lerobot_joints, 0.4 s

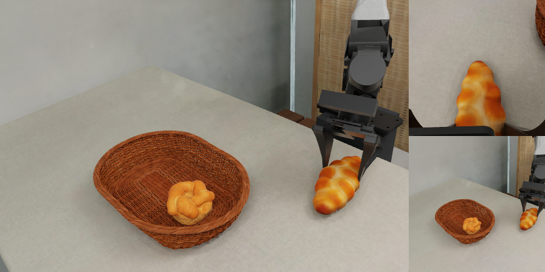R joints 32 67 26 -7 10 10, 239 121 28, 64 19 -74, 30 -95 2, 61. Camera 792 459 548, -48 -68 -55, -77 63 -11
{"j1.pos": 31.8, "j2.pos": 67.3, "j3.pos": 25.6, "j4.pos": -7.3, "j5.pos": 10.2, "j6.pos": 10.0, "grip.pos": 82}

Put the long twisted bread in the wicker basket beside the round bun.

{"j1.pos": 28.0, "j2.pos": 60.3, "j3.pos": 42.7, "j4.pos": -29.6, "j5.pos": 8.5, "j6.pos": 8.2, "grip.pos": 75}
